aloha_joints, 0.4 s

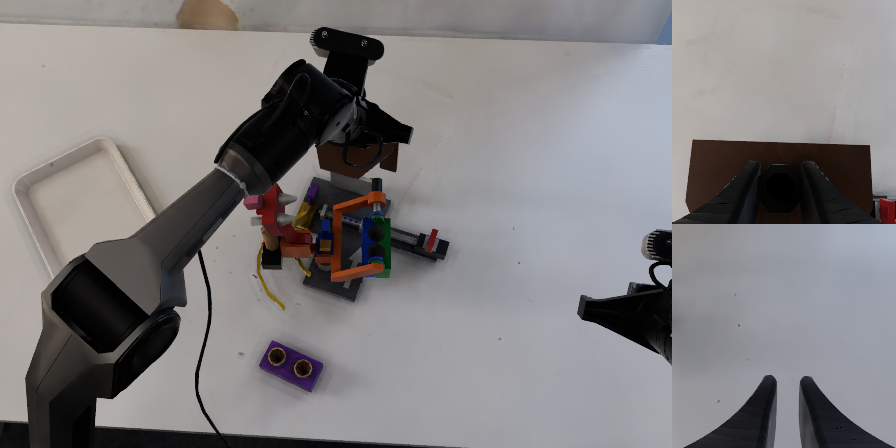R joints -11 49 -46 0 55 -1, 226 -317 249, 61 -8 -79, -10 -99 2, 12. L joints -39 119 -116 10 61 -25, 452 1 216, 48 -16 -86, -27 -96 3, 22. Camera -1 -14 873, 43 4 -90, 6 -100 -2
[-0.685, 2.076, -2.024, 0.168, 1.063, -0.431, 0.22, -0.188, 0.854, -0.800, -0.006, 0.955, -0.012, 0.12]

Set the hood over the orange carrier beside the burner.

[-0.687, 2.076, -1.951, 0.192, 1.006, -0.436, 0.00, -0.188, 0.854, -0.800, -0.006, 0.955, -0.012, 0.11]
